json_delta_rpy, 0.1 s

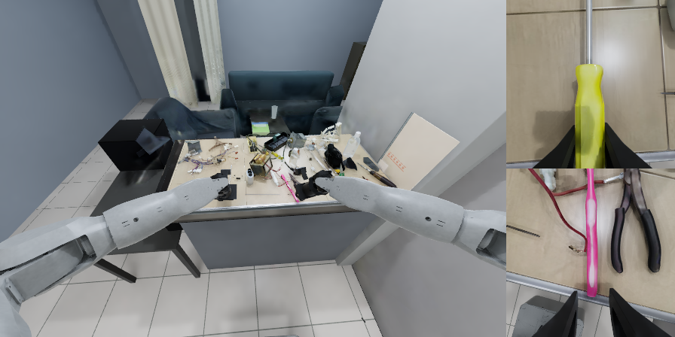R 641 -182 56, 42 15 -90, 28 -96 -3, 27. L 659 155 40, 43 -4 -90, -4 -100 2, 22. Base. Head -3 45. Camera 162 56 704, 71 -3 -70, -4 -100 0

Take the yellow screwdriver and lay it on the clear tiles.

{"right": {"position": {"x": 1.0, "y": 0.8, "z": -0.6}, "rotation": {"roll": -0.4, "pitch": 0.1, "yaw": 0.0}, "grip": 0.31}, "left": {"position": {"x": -5.2, "y": -1.2, "z": -6.5}, "rotation": {"roll": 0.5, "pitch": 0.9, "yaw": -0.1}, "grip": 0.00}}
